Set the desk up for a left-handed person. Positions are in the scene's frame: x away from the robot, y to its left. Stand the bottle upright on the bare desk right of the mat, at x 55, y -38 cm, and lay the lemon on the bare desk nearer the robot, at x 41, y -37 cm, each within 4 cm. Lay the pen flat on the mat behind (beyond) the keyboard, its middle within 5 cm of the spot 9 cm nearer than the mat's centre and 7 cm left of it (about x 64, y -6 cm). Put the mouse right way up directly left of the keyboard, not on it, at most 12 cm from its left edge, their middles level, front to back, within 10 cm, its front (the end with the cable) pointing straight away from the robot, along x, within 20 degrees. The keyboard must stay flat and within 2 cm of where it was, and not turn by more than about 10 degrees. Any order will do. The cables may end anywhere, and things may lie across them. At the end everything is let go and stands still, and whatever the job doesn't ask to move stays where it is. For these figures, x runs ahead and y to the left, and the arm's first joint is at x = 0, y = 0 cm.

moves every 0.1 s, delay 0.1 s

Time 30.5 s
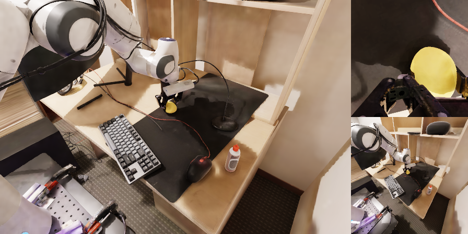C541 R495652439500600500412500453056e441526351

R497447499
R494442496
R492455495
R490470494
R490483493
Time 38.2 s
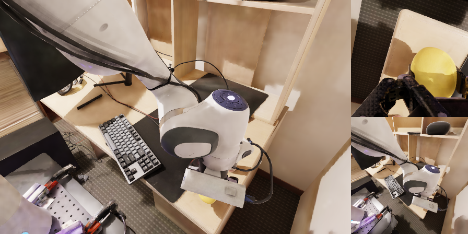C541 R526642320498600500407498536056e440498308

R513519502
R514516503
R514514503
R514511503
R515511503
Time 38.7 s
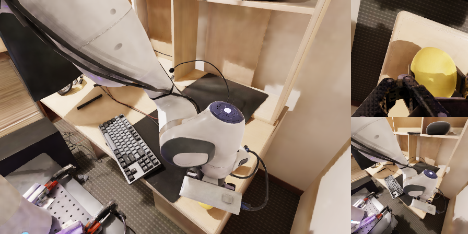C541 R526648319498600500407498536056e444501309

R515511503
R515512503
R515511503
R515509503
R516507503
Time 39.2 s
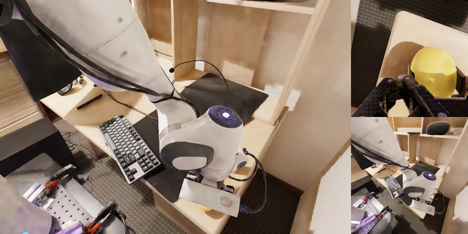C541 R525651319498600500407498536056e446502309

R516504503
R516503503
R515503503
R514503503
R514504503
R514504503
R514504503
R514504503
R514503503
R512503503
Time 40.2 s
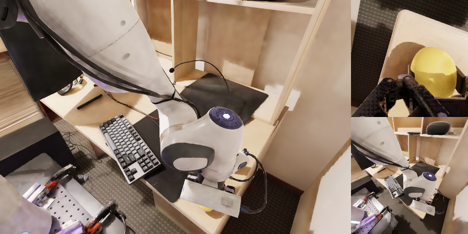C541 R527652319499600500407499536056e447503310

R509503502
R506502501
R505501501
R505501501
R504501501
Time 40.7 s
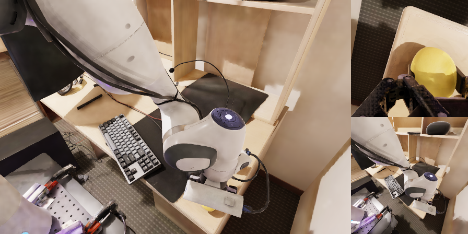C541 R528652320500600500407500536056e448504310

R504501501
R504501501
R504500501
R504500501
R504500501
R503501501
R503501501
R503501501
R503501500500500500533
R503500500500500500533
R502500500500500500533
R502500501500500500526
R501501501500499500512
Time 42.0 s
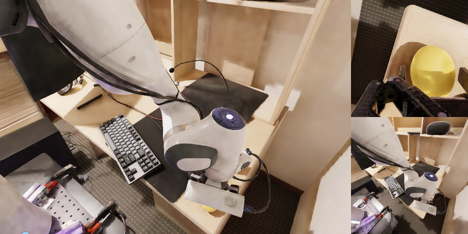C541 R529652320500600500407500536082e448504310

hold
hold
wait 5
R501490500
R501479500
R500463501
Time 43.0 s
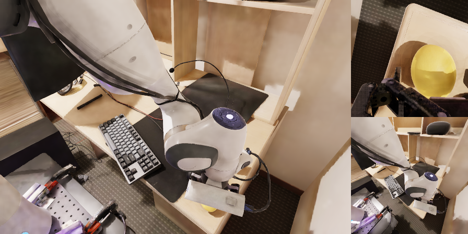C541 R530652320500600500406500535088e447504310

R496449502
R491440511499503501500
R487437519499506501500
R483449530498511501500
R480463537497515501500
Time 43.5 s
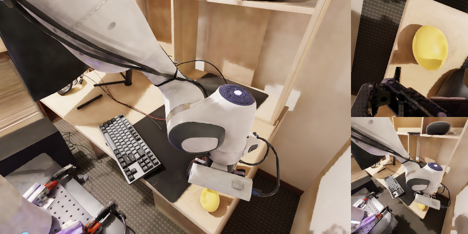C541 R531637325501600503407499538088e441498309

R479478533496516501500
R479490532495515501500
R481496527495514501500
R483498523495513501500
R486498513495510501500
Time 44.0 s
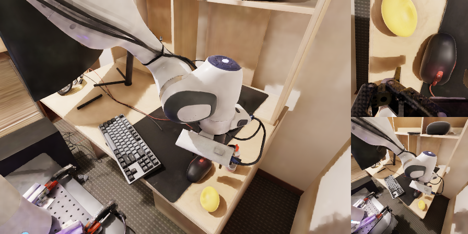C541 R527631342500600504415498553088e435495312

R489502508495509501500
R491505504495508500500
R493508503495507500500
R494508503495506500500
R495508502495506499500
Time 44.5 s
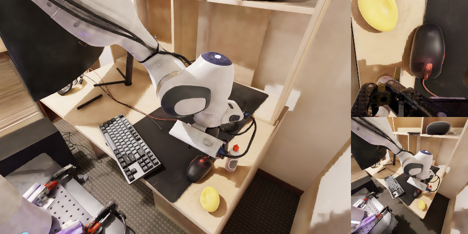C541 R524632349499600504421497561088e435496314

R498508500496504499500
R500508498496503499500
R500509497496502499500
R501509497496502498500
R501506497496502498500
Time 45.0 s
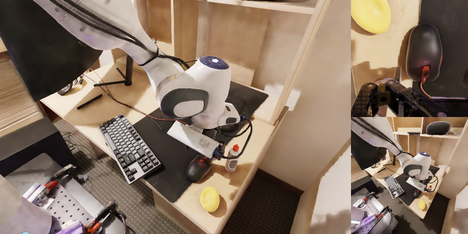C541 R523635350498600503422497563088e436497316

R501503498496502498500
R500500498497502499500
R501499497497502499500
R501498497497502499500
R501499497497502499500
R501499497497502499500
R501499497497502499500
R501499497497502499500
R501499497497502499500
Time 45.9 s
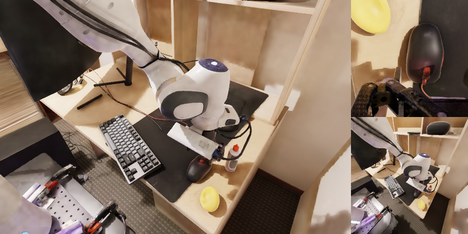C541 R523637350499600503423497563088e437498316

R500499497497501499500
R500499497497501499500
R500499498
R500499497
R500499497
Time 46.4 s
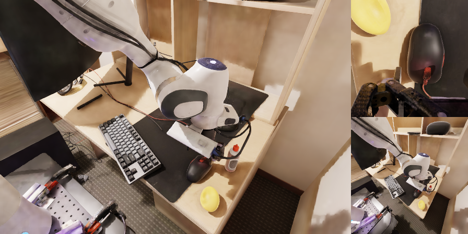C541 R523637350499600501424499565088e437498317

R500499497
R500499497
R500499498
hold
hold
hold
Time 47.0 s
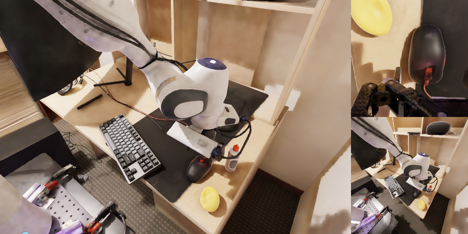C541 R523637349500600500424500565088e437498317

R500509500500499500500
R500519501500498500500
R501533502
R502544503500496500500
R502548504500495500500
R503546506501495500500
R504536507501495500500
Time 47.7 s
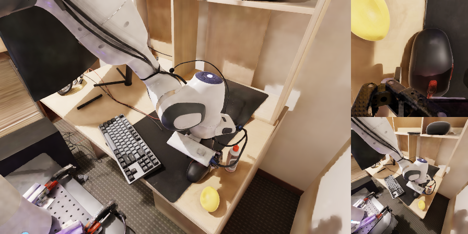C541 R523648349500600499423501564088e442502320

R504527506502496500500
R504515505502497500500
R503507505503497501500
R501502504503498501500
R500500504503498501500
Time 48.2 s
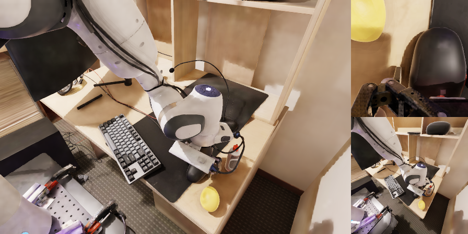C541 R524656350501600498421502562088e447508323

R499500503503498501500
R499500503503498501500
R498501503503498501460
R498501503503498501460
R498501503503498501460
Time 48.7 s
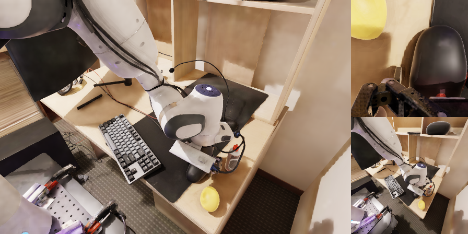C541 R524656350501600498421502561079e447508323

R499502502503499501460
R498503500502499501460
R499502500502499501460
R498502501502499501460
R498502501
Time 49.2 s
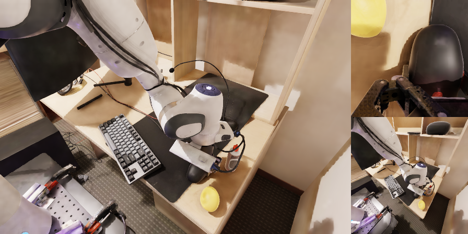C541 R524656351501600498421502561069e447508323

R498502501
R498502501
R498502501
R498494501
R498486501
R498471501
R498456501
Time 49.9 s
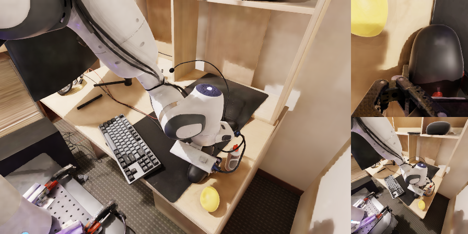C541 R525656350501600499420501560069e446507322

R497447501
R496442500
R495455498
R494471495
R493485494
